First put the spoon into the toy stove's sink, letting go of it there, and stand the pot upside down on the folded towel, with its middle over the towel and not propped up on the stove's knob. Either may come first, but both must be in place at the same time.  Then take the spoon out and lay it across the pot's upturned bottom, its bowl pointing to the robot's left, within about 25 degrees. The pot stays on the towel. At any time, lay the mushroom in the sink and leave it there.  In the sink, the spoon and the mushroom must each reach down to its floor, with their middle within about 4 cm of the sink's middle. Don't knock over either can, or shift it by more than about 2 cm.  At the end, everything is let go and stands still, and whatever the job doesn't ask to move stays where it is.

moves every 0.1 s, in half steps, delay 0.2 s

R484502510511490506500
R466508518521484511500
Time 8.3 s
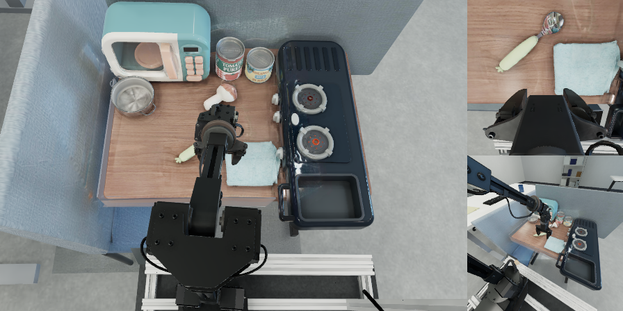C568 R500666316497600495400497499051

R459508522525484513500
R460508520521484511500
R464512522521484511500
R466518518521484511500
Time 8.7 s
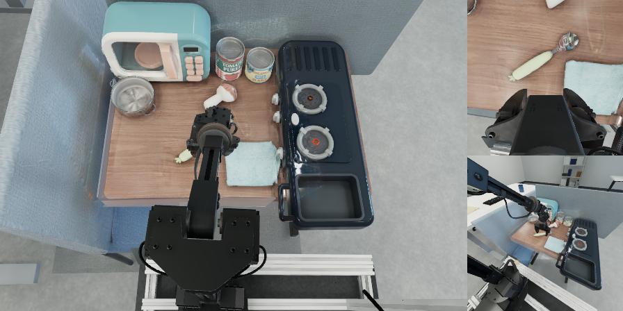C568 R494666322489599512402491485051

R466518518520484510500
R464514517520484510500
R463516519520484513500
R465514520520484513500
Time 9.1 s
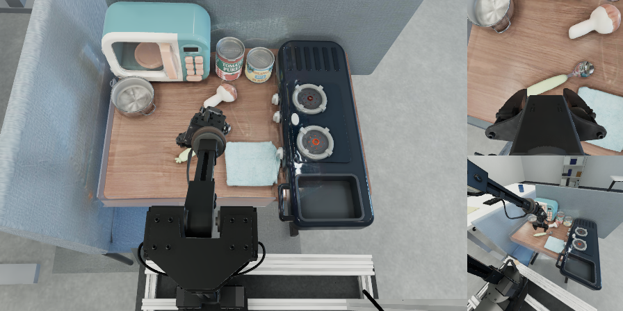C568 R487667328479593529406488469051

R466516518520486510500
R464516517520486510500
R464514522519484512500
R467512525521486511500
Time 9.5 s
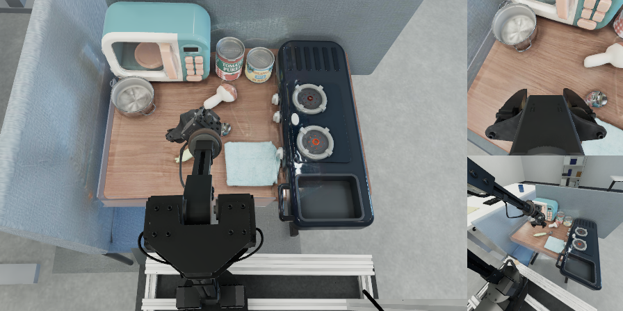C568 R480667334466584543412488454051

R464510526520486513500
R462510525520482513500
R460512524520482513500
R462514521519484515500
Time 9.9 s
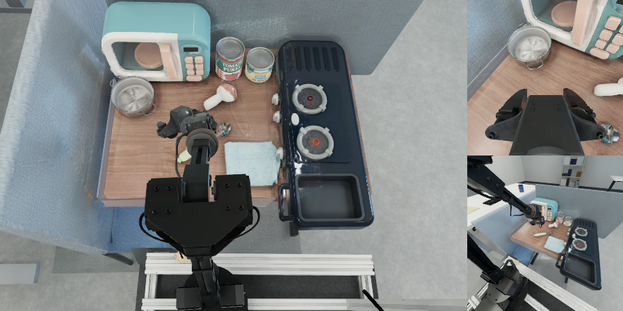C568 R474668340456572553419494441051

R464514517517484515500
R469514516512486511500
R474512511509490509500
R482508504503494506500
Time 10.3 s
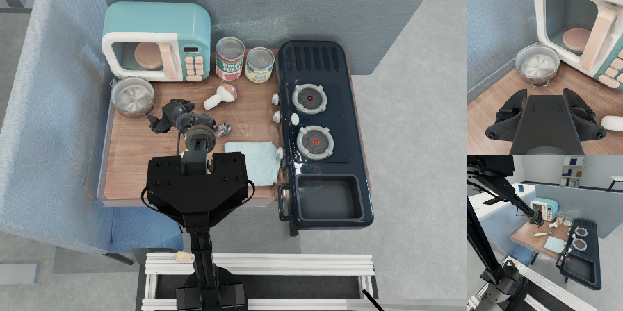C568 R468669344445561557427498432051

R484510501502494505500
R482506504505494507500
R484508505505494507500
R482510504505494507500
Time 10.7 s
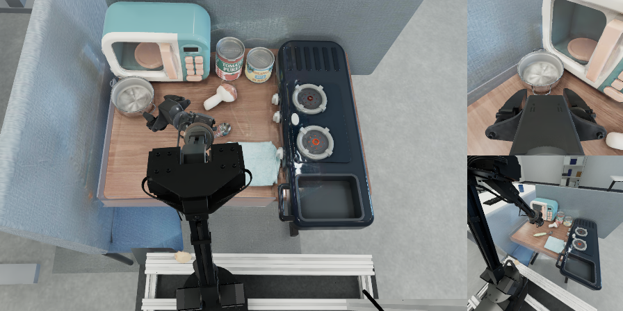C568 R465669347440555558431501428051

R484508505505494507500
R483508502503494506500
R488508501
R491506495
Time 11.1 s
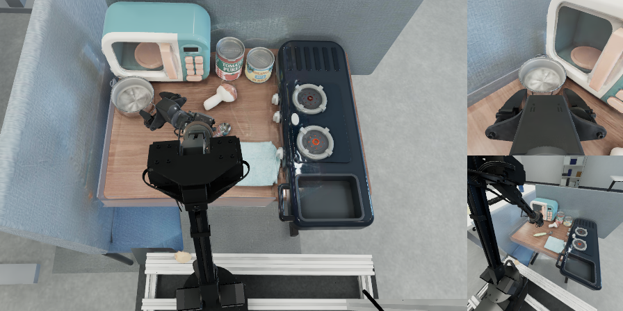C568 R463669349436550559434504425051

R494504495
R495504497
R496506495
R495504497
R496506495
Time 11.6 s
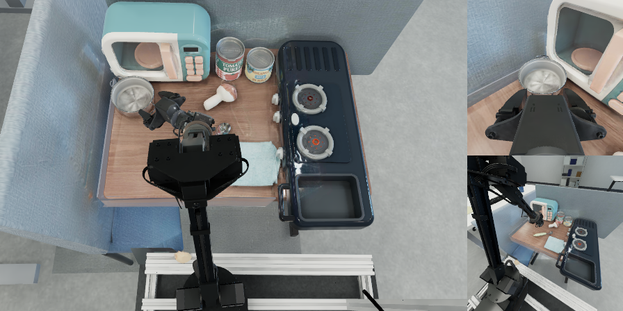C568 R463670349436550558434504425051

R497504496
hold
hold
R495512502498500499500
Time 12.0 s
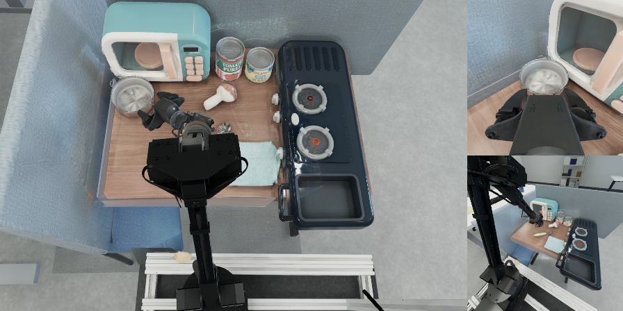C568 R462670348435549558434503425051

R490520506
R491524509497500496500
R497514505
R497510505
R496510507
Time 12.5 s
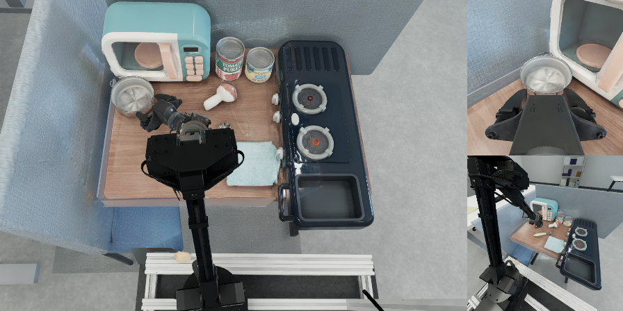C568 R460673349435550557435501424051

R495512509
R494512508
R495514506
R495510504498500499460
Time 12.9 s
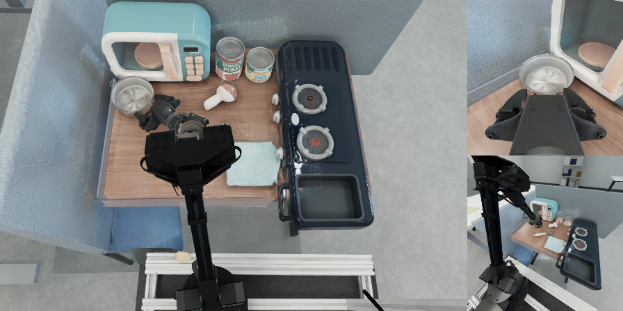C568 R459675350435550557435501424051

R499504502498500499460
R501498503501500498463
R503498504501500498466
R502500501501500498466
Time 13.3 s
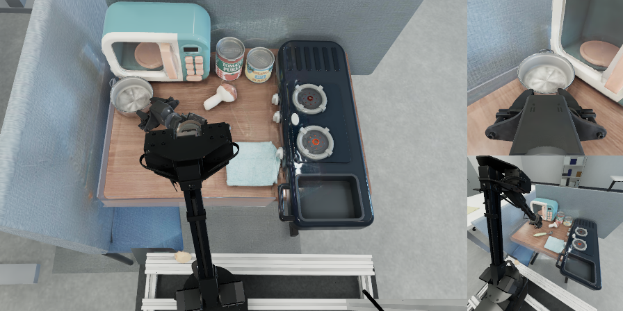C568 R458676350435550557435501424034

R501500503501502498466
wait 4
R516486479498502499490
R528472456495502497490
R525474461
R517454484496500487490
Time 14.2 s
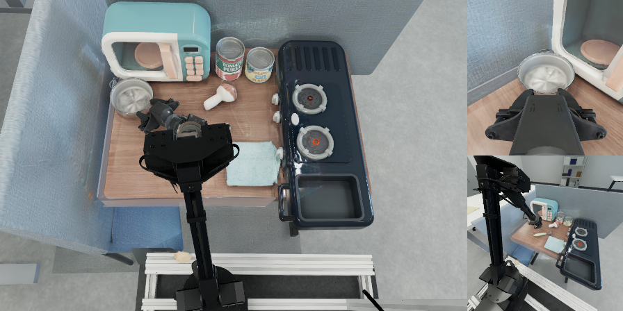C568 R459676346435552555436500424034

R513436493491498475490
R519426494491496470490
R528432494490498472490
R534444491490498472490
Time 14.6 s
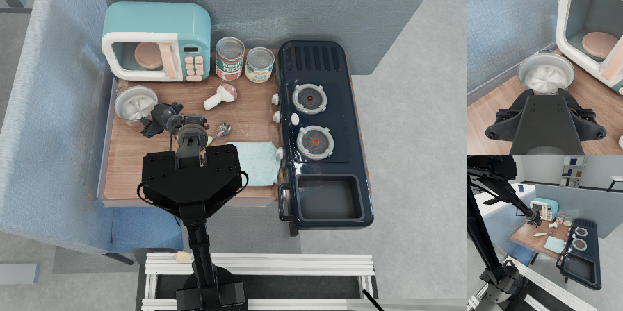C568 R463667342444567548436500424034

R535448489487498473490
R530452486485496472490
R528456485485494472490
R530462486483496471490
